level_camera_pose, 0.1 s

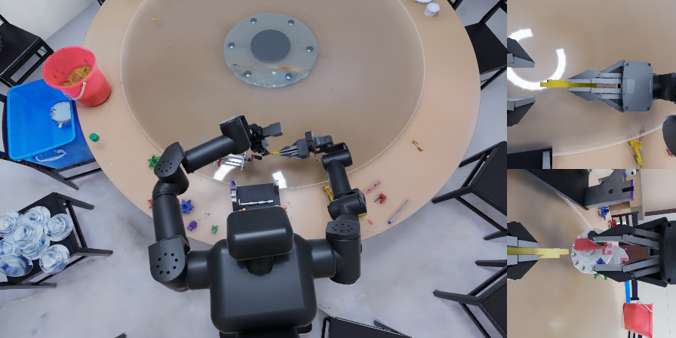R 123 1152 482, -93 35 -8, -9 0 100, 8. L 39 1087 477, 41 91 5, 13 0 -99, 35. Camera 1258, -2 94 33, 100 2 0
R531788370407535492491500600008 L510772369541591505513500401035

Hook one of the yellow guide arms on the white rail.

R531788370407535492491500600000 L511773369538592504511500401034
